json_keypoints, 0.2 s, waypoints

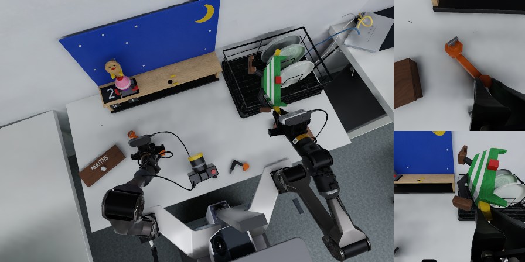R 218 -292 267, 88 0 -48, 1 -100 1, 16. L 323 207 21, 65 1 -76, 1 -100 -1, 20. Camera 23 72 1080, 26 -8 -96, -32 -95 0
{"right": {"points": [112.3, -292.3, 323.8, 217.7, -274.2, 266.5, 218.0, -310.2, 267.0]}, "left": {"points": [245.8, 205.9, 112.4, 323.7, 187.3, 20.9, 323.3, 227.0, 21.1]}}

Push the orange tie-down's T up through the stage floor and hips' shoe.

{"right": {"points": [125.6, -286.8, 337.6, 233.9, -273.5, 286.6, 235.1, -293.4, 287.9]}, "left": {"points": [245.8, 205.9, 112.4, 323.6, 197.1, 20.9, 323.4, 217.1, 21.1]}}
